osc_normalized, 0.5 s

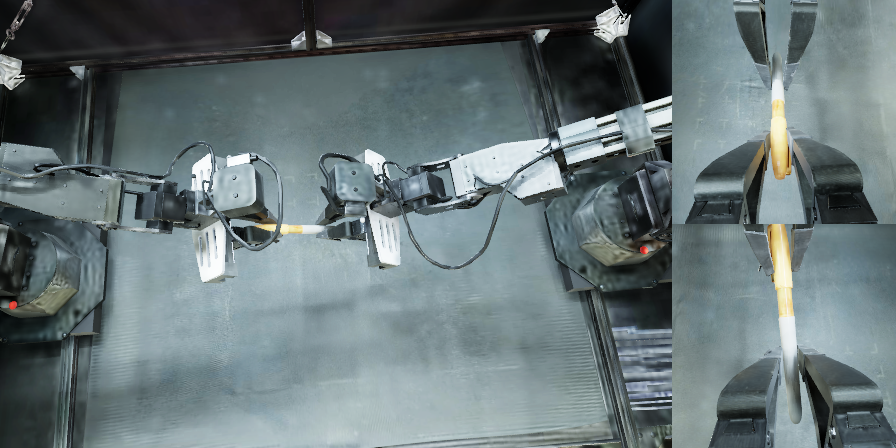R -2 7 179, 0 80 -60, 100 1 1, 10. L -6 75 210, 5 -71 -71, -100 -6 -1, 12. Camera -235 3 863, 33 -2 -94, -9 -100 -1

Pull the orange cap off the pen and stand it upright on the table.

[-0.006, 0.005, 0.006, 0.009, -0.001, 0.008, 1.00, -0.076, 0.145, -0.033, 0.178, -0.016, -0.045, 1.00]
